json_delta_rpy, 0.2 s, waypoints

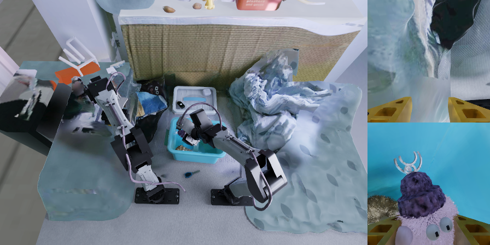R 267 38 116, 38 44 -81, 87 -47 15, 38. L 254 332 219, 1 0 -100, -10 -100 0, 32. Camera -188 47 994, 51 1 -86, 2 -100 0

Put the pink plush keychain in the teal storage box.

{"right": {"position": {"x": -3.2, "y": 2.2, "z": -28.2}, "rotation": {"roll": -1.7, "pitch": 2.2, "yaw": 0.4}, "grip": 0.36}, "left": {"position": {"x": 0.1, "y": 0.0, "z": 0.0}, "grip": 0.35}}
